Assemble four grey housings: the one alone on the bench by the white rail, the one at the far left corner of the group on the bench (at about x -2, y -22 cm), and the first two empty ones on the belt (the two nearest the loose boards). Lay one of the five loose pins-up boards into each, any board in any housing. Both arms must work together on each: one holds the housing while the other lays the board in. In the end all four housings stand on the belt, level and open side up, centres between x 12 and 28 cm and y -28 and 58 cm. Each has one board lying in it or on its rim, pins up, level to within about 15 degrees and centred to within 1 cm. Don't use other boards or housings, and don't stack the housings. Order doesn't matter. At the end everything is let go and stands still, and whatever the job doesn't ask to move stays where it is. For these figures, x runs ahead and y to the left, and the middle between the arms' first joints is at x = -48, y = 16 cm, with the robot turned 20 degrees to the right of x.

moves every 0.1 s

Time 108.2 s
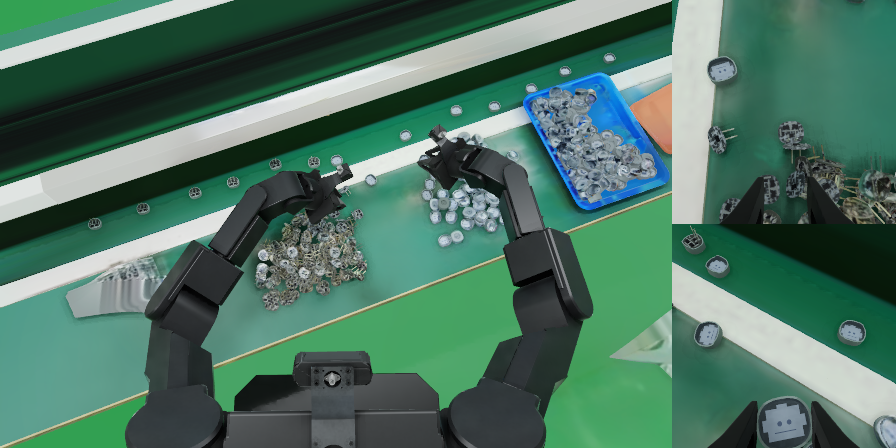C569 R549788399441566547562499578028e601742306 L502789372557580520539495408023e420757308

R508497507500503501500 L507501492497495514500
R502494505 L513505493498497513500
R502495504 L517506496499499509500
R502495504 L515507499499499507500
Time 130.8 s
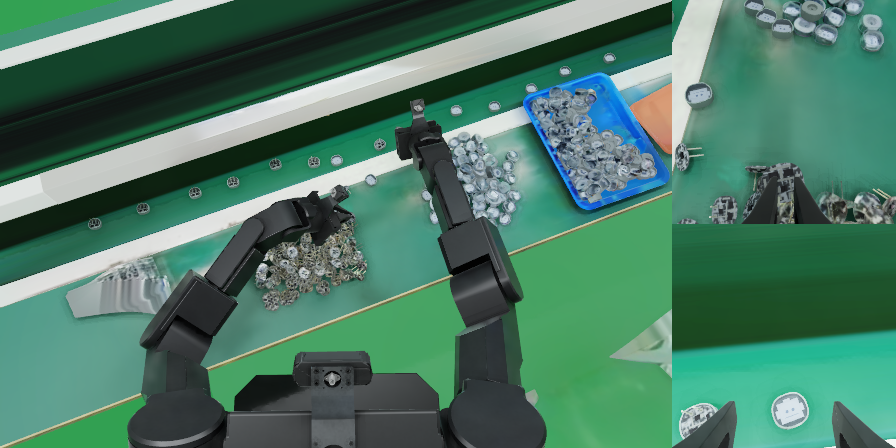C569 R543797425482561577597498523051e575751315 L505788365572563531542497409009e415765296

R510516503499503500500 L484505511501502495500
R499513504 L490501509502505491500
R497515503 L488502511502504492500
R500512501 L485503513503505491500
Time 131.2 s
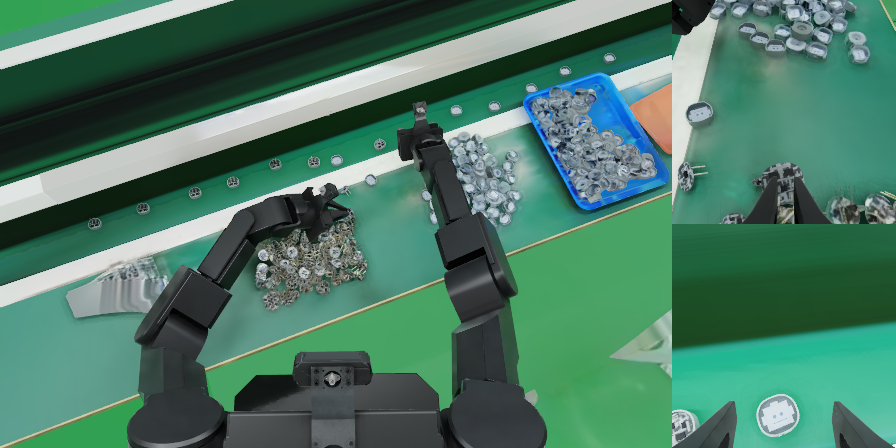C569 R544801426483560578598499522051e573750317 L505787366581553527534496406009e414763298

R503507499 L486503512504507488500
R502503499 L485506512501503495500
L484508512501502496500
L489503509504506490500
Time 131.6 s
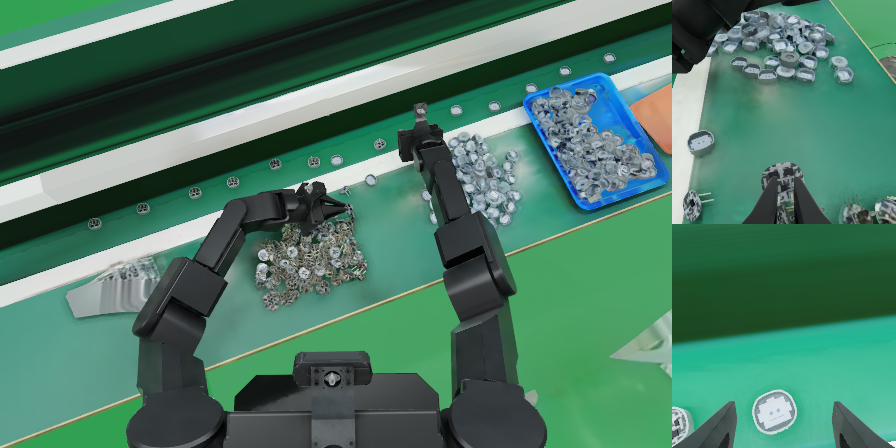C569 R544802426483561578598499521051e572749317 L504786368591536519521499402009e413760302

L488505510501504494500
L490506511501504494500
L495502507503508489500
L495505508501505493500
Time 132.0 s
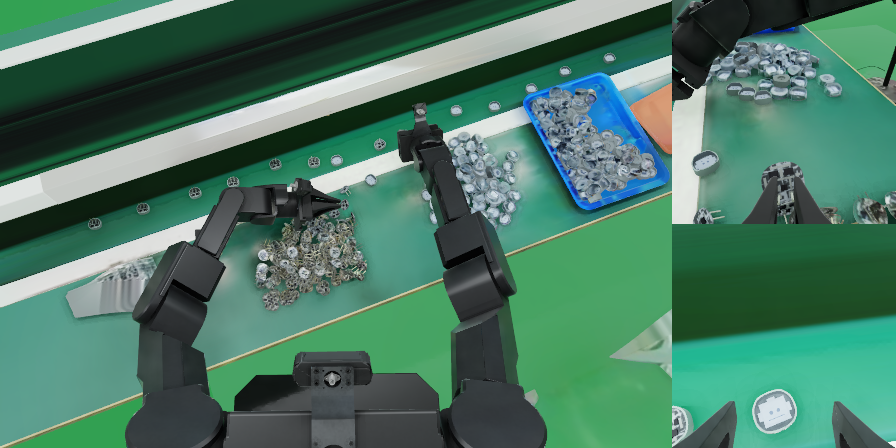C569 R544802426483561578598499522051e572749317 L501786371597523511511502401009e414755307

L496505507
L498503501
L499504499
L499502499
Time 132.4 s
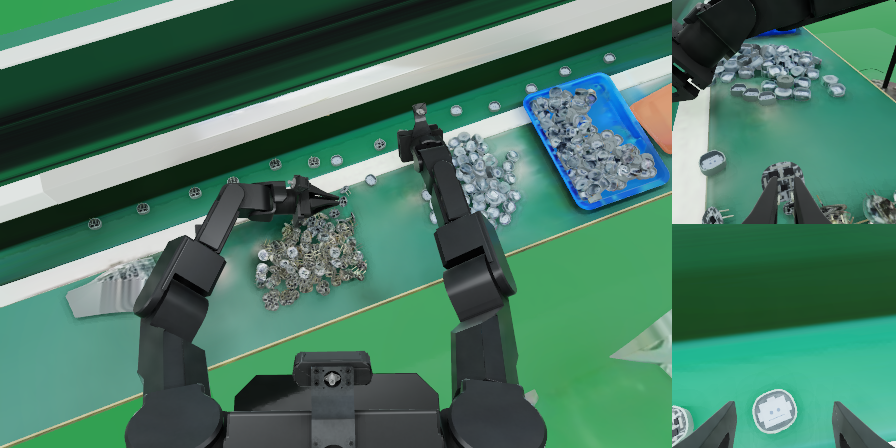C569 R544802426483561578598499522051e572749318 L500786372597522511511502401009e415754309

L499502499
L499502499
hold
R498503501
R496505502
R493507502
R490504501
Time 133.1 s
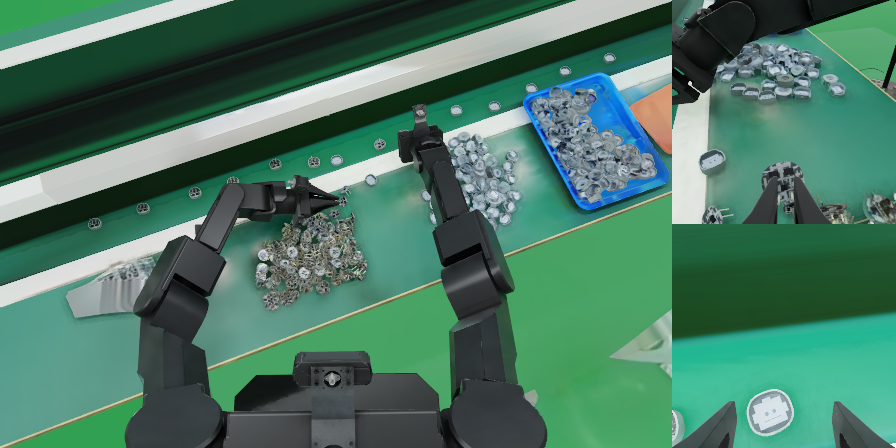C569 R544804427484561578598498521051e571748319 L500786372597522511511502401009e415754309

R491505501
R495506502
R497508502
R497506501
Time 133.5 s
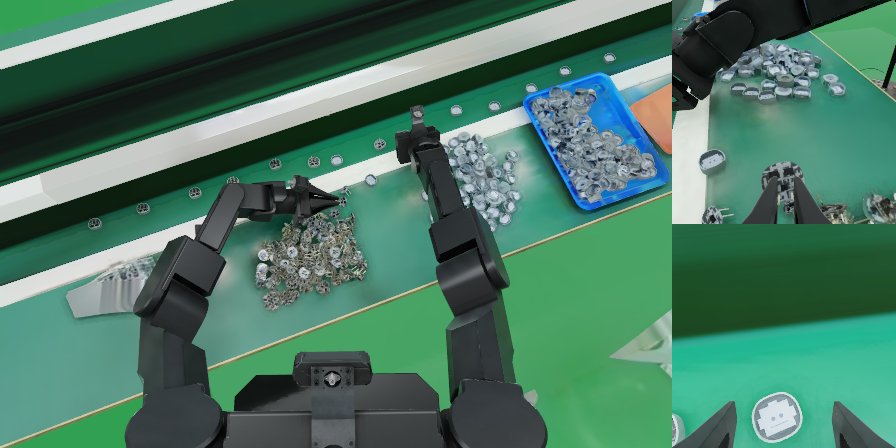C569 R544806427484560578598498522051e569747320 L500786372597522511511502401009e415754309

R496504500
R496501500
R496499501
R495498501
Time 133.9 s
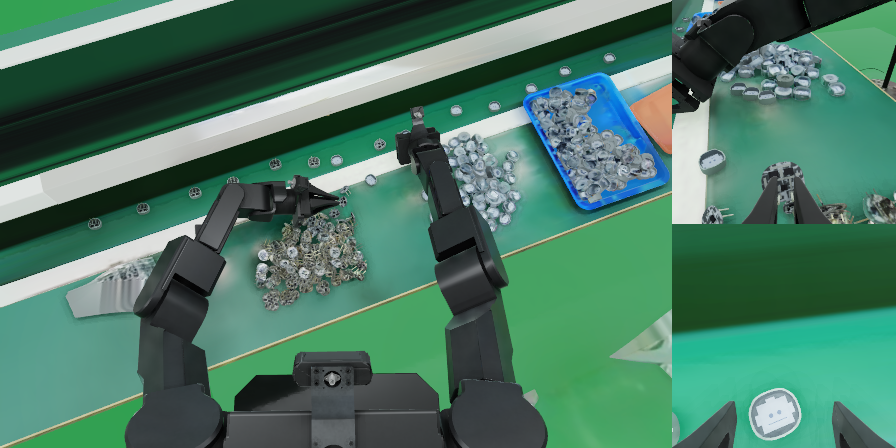C569 R544807427484561578598498521051e568747321 L500786372597522511511502401009e415754309

R495498501
R495499501
R496499501
hold
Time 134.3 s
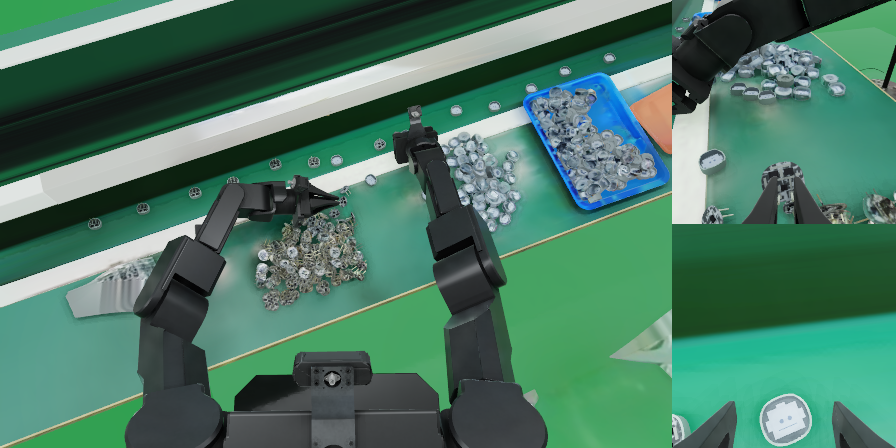C569 R542807428483561578598499522051e567746321 L500786372597522511511502401009e415754309

hold
R502501499
R502501499
R501503500
R501506500
R501509500
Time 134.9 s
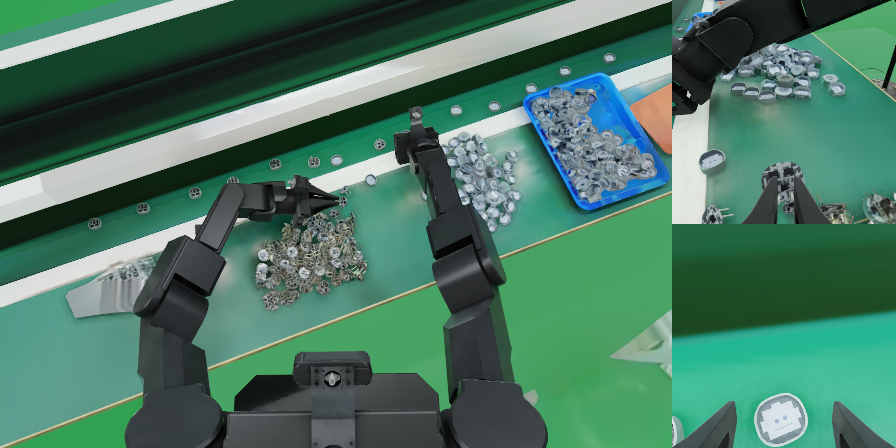C569 R543808428484560578598499522051e567746321 L500786372597522511511502401009e415754309

R499508501
R498506501
R499505501
R500505499
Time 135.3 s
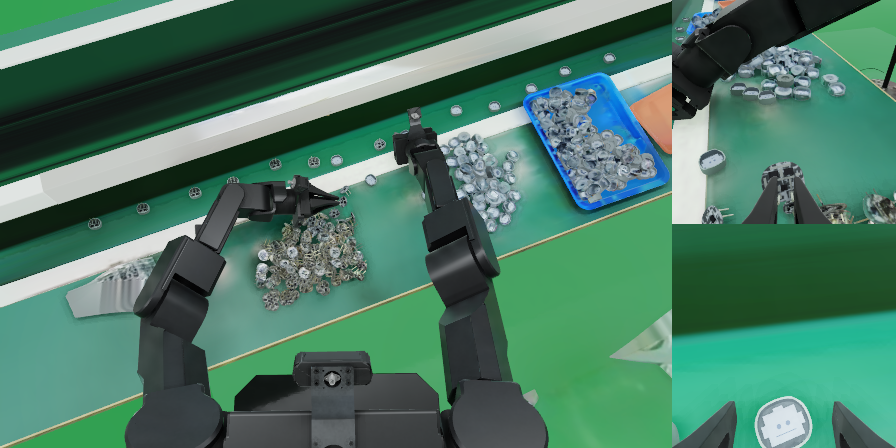C569 R542809428483560578598499522051e563742324 L500786372597522511511502401009e415754309

R501504499
R500502499499500500495
R499501499499500500495
R498499500500500500492
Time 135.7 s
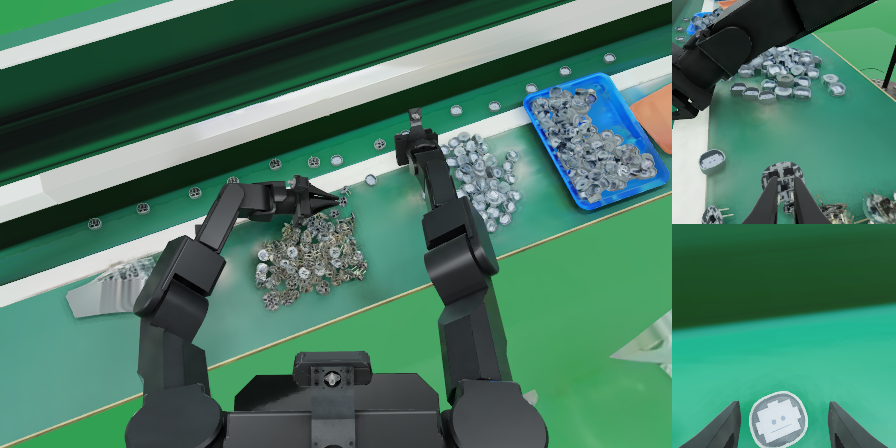C569 R543810428484561578598499521046e563742325 L500786372597522511511502401009e415754309

R498500500500500501492
R498498501500500501492
R499501499500500500492
R499500500500500500492
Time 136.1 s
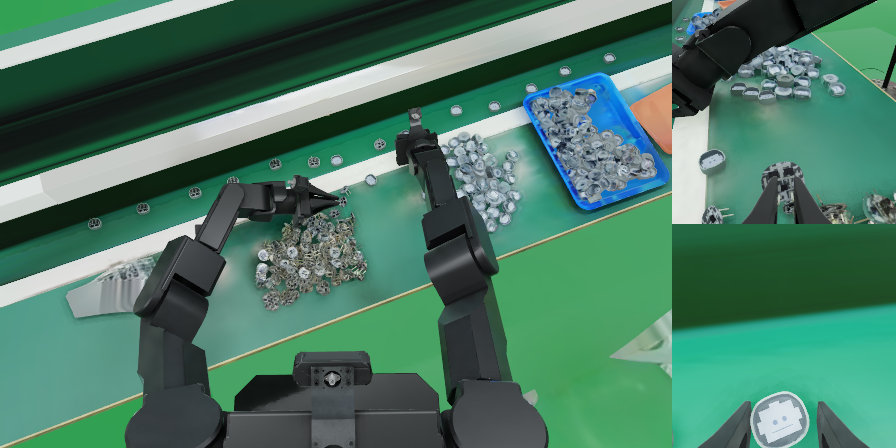C569 R543810428484561577598499521033e563742325 L500786372597522511511502401009e415754309

R499499501500500501492
R500499500500500500492
R500501499500501500493
R500500500500500500494
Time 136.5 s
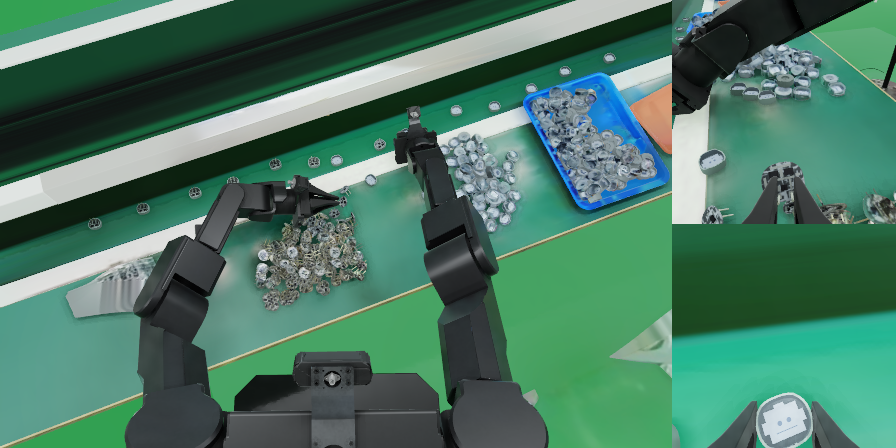C569 R542809429484561578598498522028e562741325 L500786372597522511511502401009e415754309

R501502499500500500495
R503502499500501500506
R503502499
R502502499
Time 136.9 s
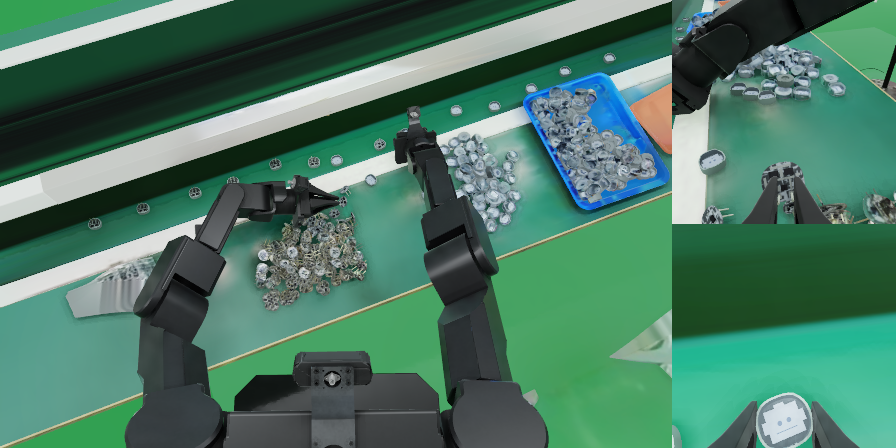C569 R542809429484560578598498522028e563742325 L500786372597522511511502401009e415754309

R501503498
hold
hold
R498488501
R499478501
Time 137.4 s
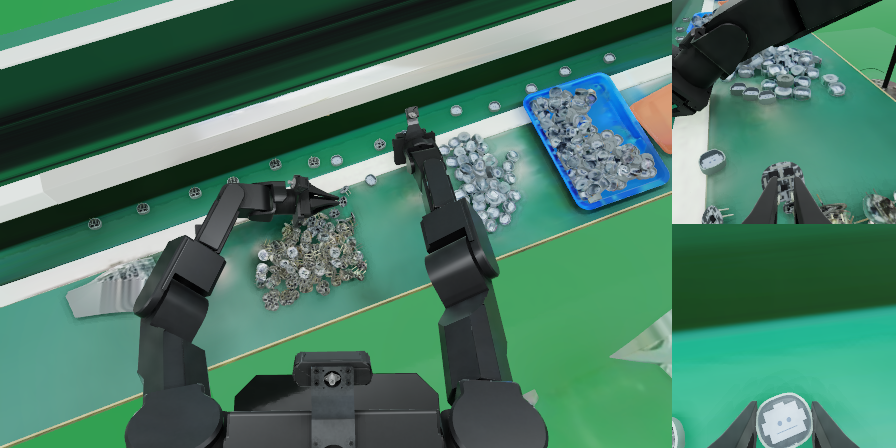C569 R541809427485563576598498522028e564744323 L500786372597522511511502401009e415754309

R496471495502494500500
R496469490501490498500
R491472483502485497500
R486480478501482496500
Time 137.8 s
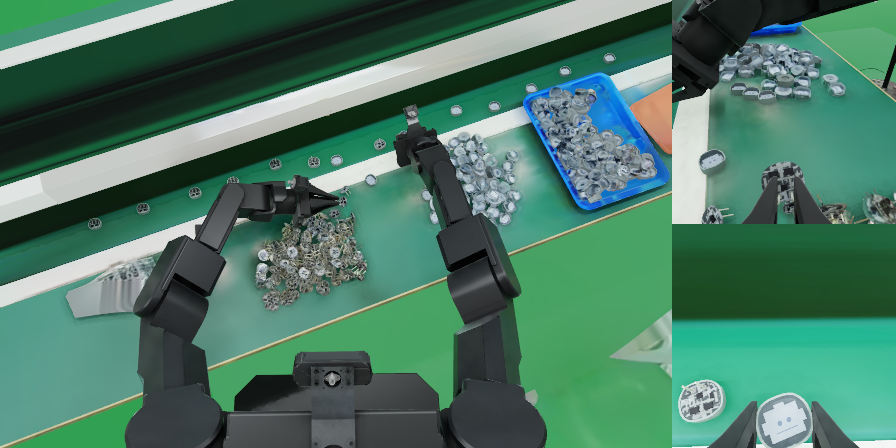C569 R540802423477565573594497533028e574750317 L500786372597522511511502401009e415754309

R485488473499481494500
R486490472499482494500
R487489473499482494500
R488489472499482494500
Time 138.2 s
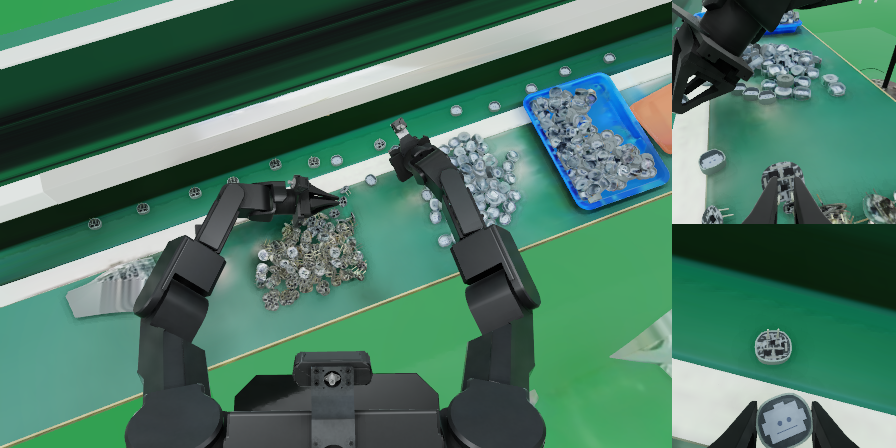C569 R533799410464571561580491559028e583751311 L500786372597522511511502401009e415754309

R488490472498482494500
R488491471498481495500
R488492472498481494500
R489492472498482494500
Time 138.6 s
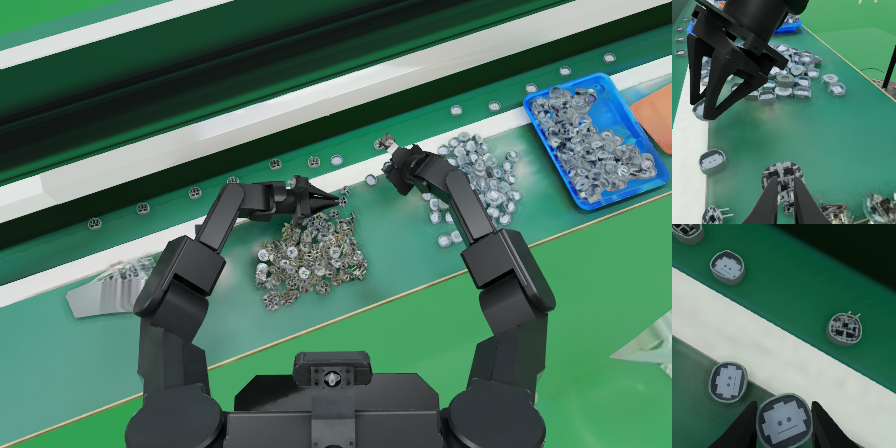C569 R528798398455576546561489578028e588749310 L500786372597522511511502401009e415754309

R488490473498482494500e508496498
R489489473499482494500e507495499
R488488475499483495500
R491489474499483494500
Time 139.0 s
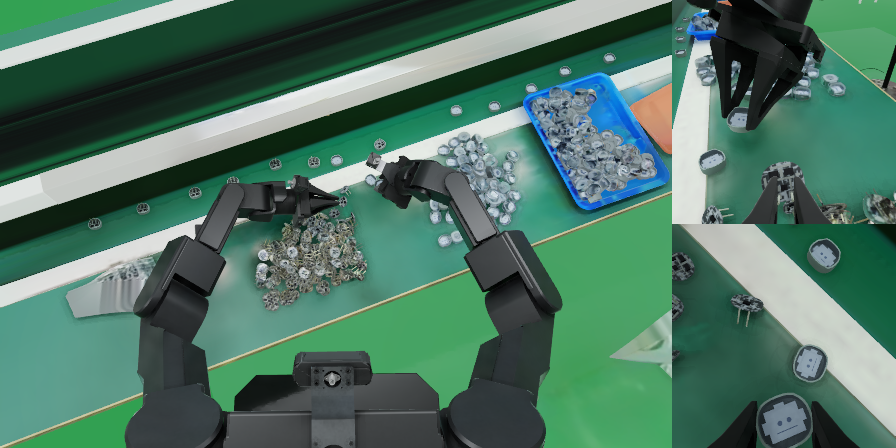C569 R523797385451582530539490592028e590748309 L500786372597522511511502401009e415754309

R491490475499482494500
R488486476499481494500
R489485477499482494500
R489487477499483494500
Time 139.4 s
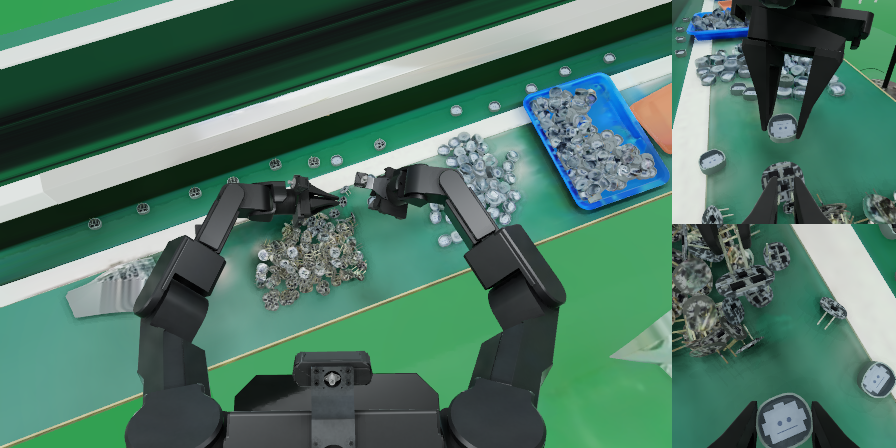C569 R518795373452587513513492599028e591745311 L500786372597522511511502401009e415754309

R495492487500490496500
R499494498501496499500 L509501500498499500500
R502495502 L516501499
R502495503 L521500497498499498500
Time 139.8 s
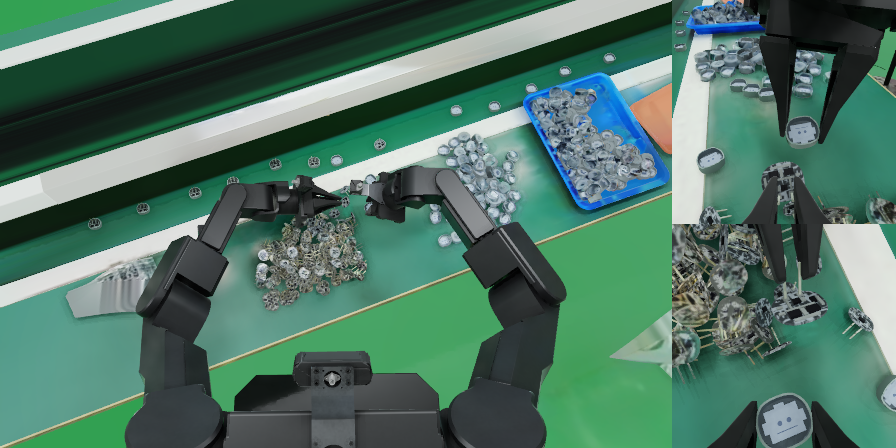C569 R516794371453588510507493600028e591744312 L503787373596524511512500401009e417754309

R503495504 L520500496498500498500
R503495504 L515500497
R503496503 L512498499
R502499501 L511498499
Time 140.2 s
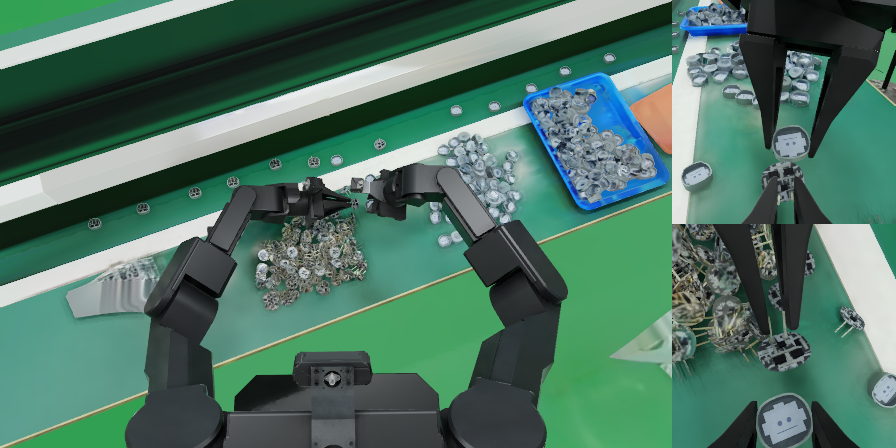C569 R517793372453588511507492599028e591744312 L507787372597524511512499401009e419756309

L511498499
L511498499
L511498498
L507499499
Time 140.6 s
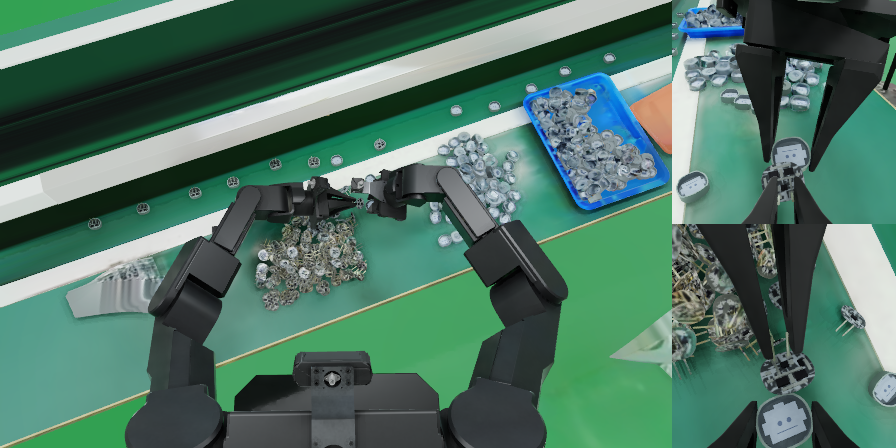C569 R517793371453588510507492599028e591743312 L510787372597523511512499401009e421756310

L505499499
L504500499
L504500499
L504500499
L503500498
L502500499
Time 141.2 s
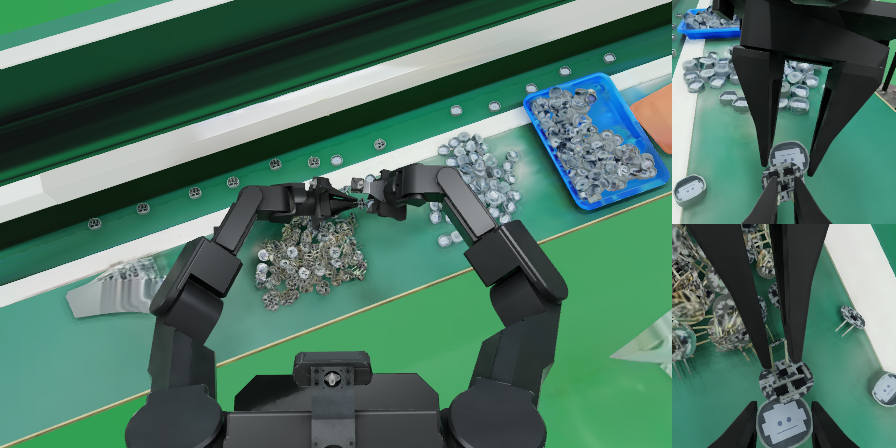C569 R517793372453588510507492599028e591743312 L511787372597523511512499401009e422756310

hold
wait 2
L502499500
L504499500
L505499499
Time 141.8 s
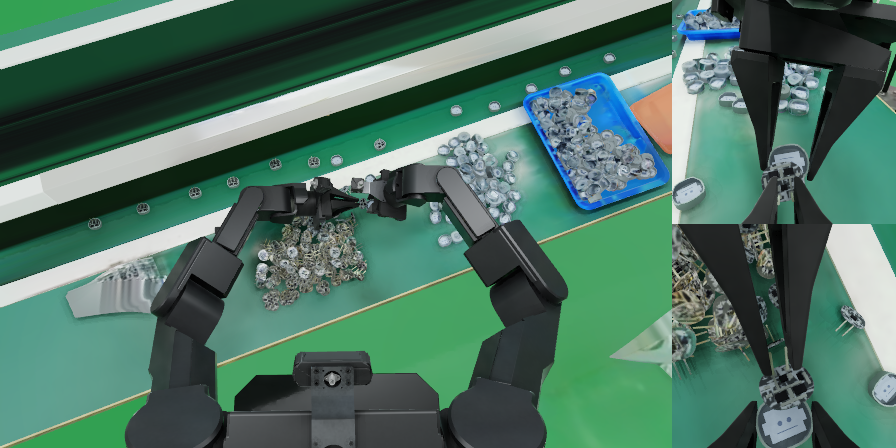C569 R517793371453588510507492599028e591743312 L511787372597523511512499401009e422756310

L505499498
L505499498
L505499498
L507497498
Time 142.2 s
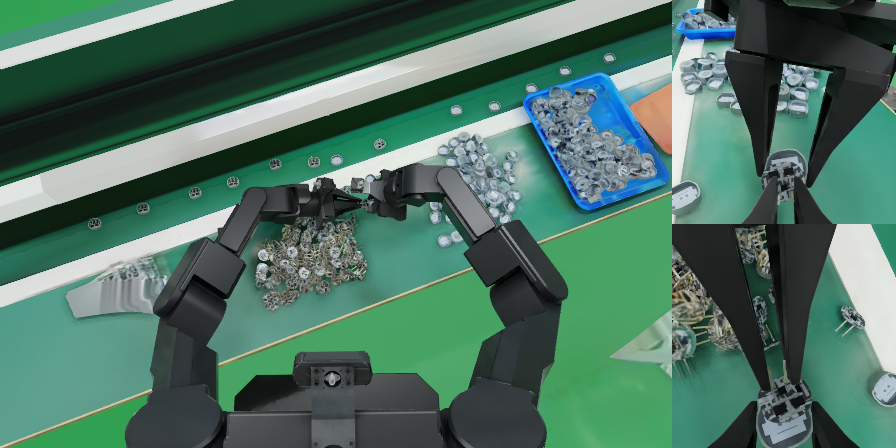C569 R517793371453588510507492599028e591743312 L513787372597523511512498401009e423757310

L507497499500501500500
L508499498
L508499499
L506501500
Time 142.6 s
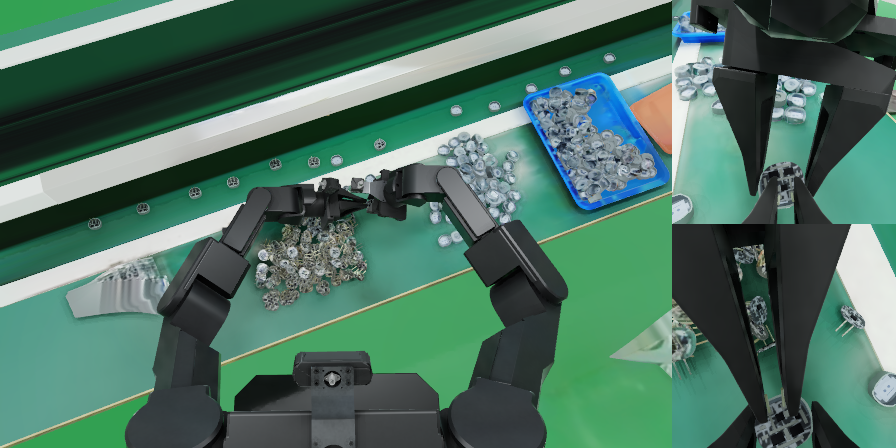C569 R517793371453588510507492599028e591743312 L516787371597522511512498401009e425757310

L502501500
hold
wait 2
L499500500500501501508
L499500501500500500508
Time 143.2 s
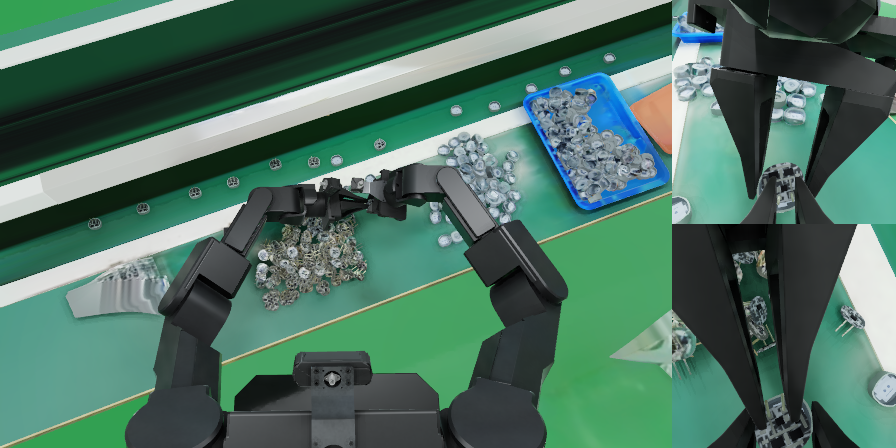C569 R517793372453588510507492599028e591743312 L516787371597522511512497401012e425757310

L499501501500500500506
hold
hold
hold
L491497499
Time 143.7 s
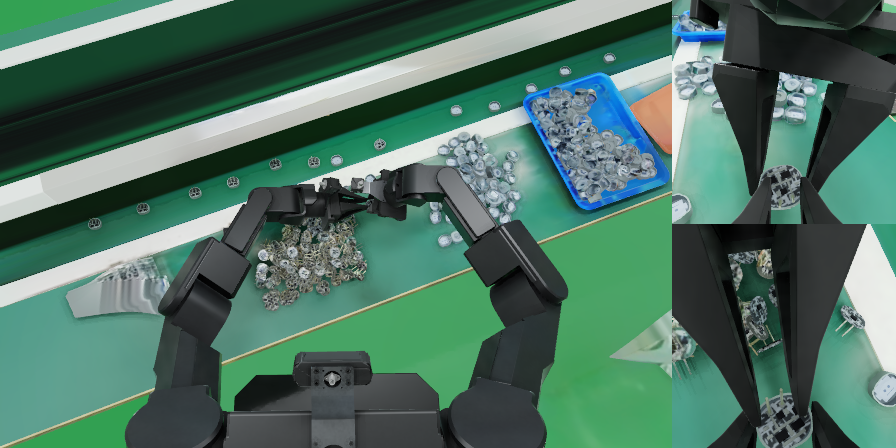C569 R517793371453588510507492599028e591743312 L516787371597522511512497401015e424757310

L483493499
L471491498501501506508
L464491498502502511508
R504501510502508502500 L465488499503502513505
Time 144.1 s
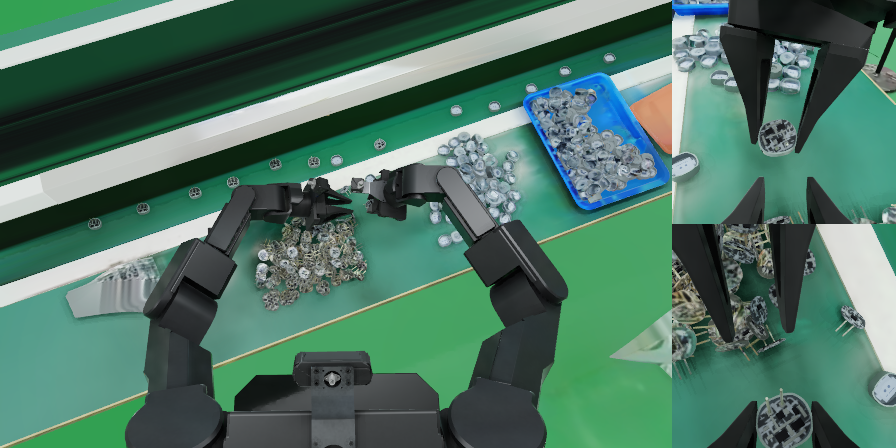C569 R517793372453587512509491599028e591744312 L506788369593535508510496401022e418755309

R508503519503516504500 L469490499502503515500
R513504522504518505500 L472487500503504516500
R514508519503518506500 L471488501503504517500
R515508519502519506500 L471490497502504517500
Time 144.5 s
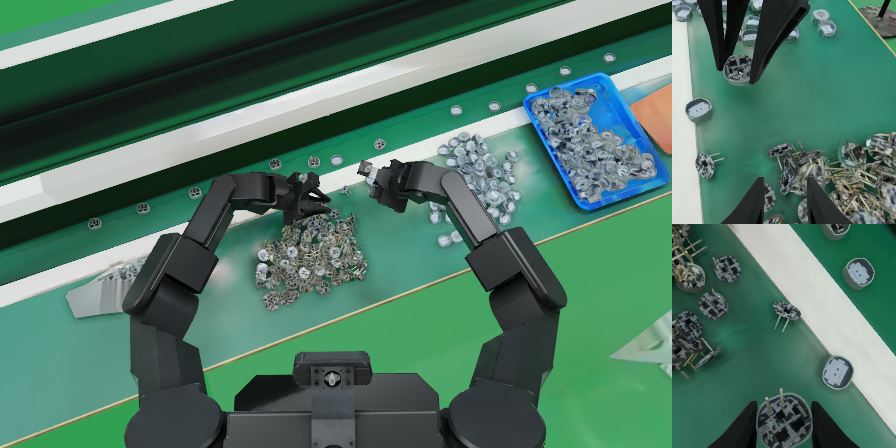C569 R520793382452583528534487593028e592747309 L494786369583556504507498400022e411750310

R515506521503519506500 L470493497502504517500
R515506521503519506500 L471493497502504517500
R513508520503519506500 L471492498502504517500
R512509520503519506500 L478501498502504515500
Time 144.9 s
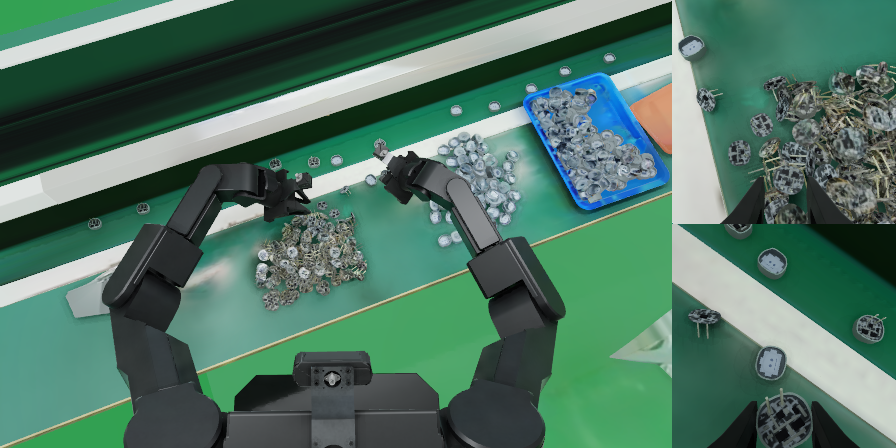C569 R527793392456577547559485580028e592751306 L483786368566575501503499400022e405743311

R508509519502518506500 L485511497502504513500
R507510520501518506500 L497519496501502507500
R510510521502519507500 L505522498
R512512521502519507500 L508512498
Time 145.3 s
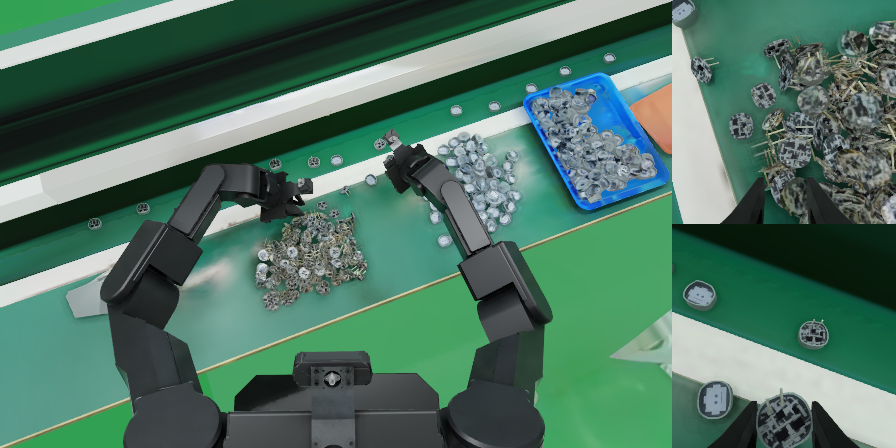C569 R530793402464570562578487561028e587755305 L481791368558581502500502400022e405741312

R512514519501519506500 L507508495
R511514519501519506500 L502502497
R510513519501519507500 L501501499
R511515520501519506500 L501501498
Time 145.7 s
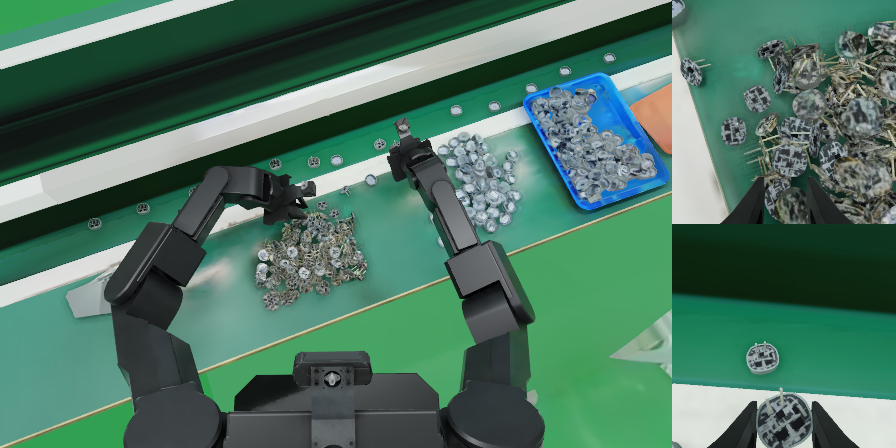C569 R535795412476564573592492537028e581758306 L482793368558581501500501400022e406742312

R512516521501519506500
R508517521500516505500
R506515521500511504500
R505511519500509503500
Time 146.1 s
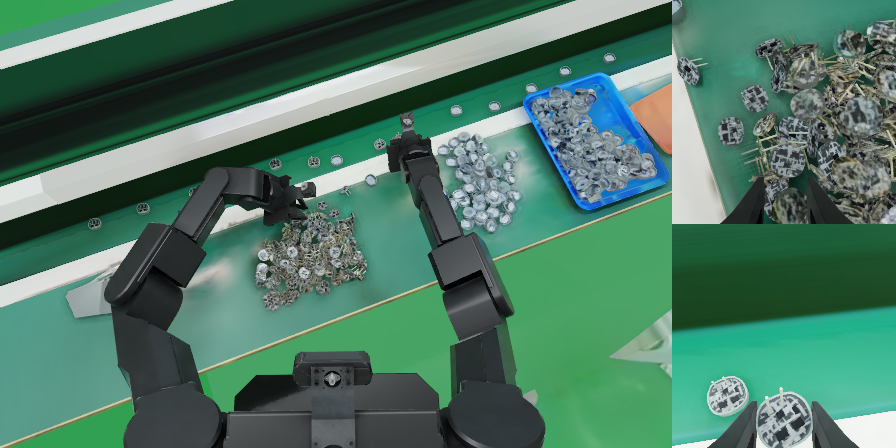C569 R537799419485561578598497521028e573758310 L482793367559581501500501400022e406743312

R507511512499507501500
R503514507498503501500
R501514506
R500512506
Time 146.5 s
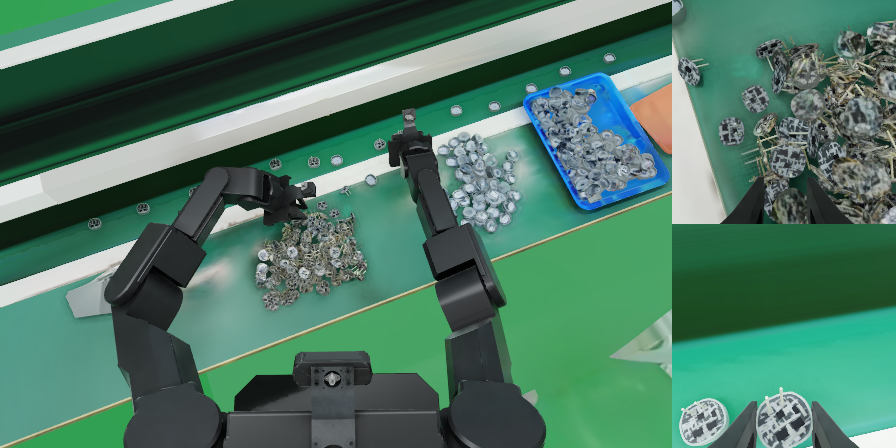C569 R539803423489560579599498516028e569755314 L482793367559581501500501400022e406743312

R499509505
R498510504
R499511504
R499511504
